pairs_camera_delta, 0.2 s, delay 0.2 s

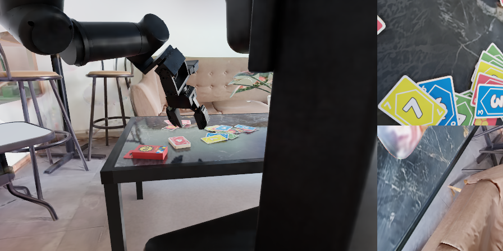R 564 -241 934, -65 42 63, 61 -20 76, 82. L 7 8 721, 22 71 67, 91 9 -40, 65. Camera 256, 0 -96 -27

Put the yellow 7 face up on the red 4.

L: position x=+20 y=-4 z=+5 rotation rx=+0.3 ry=+21.7 rz=+6.9
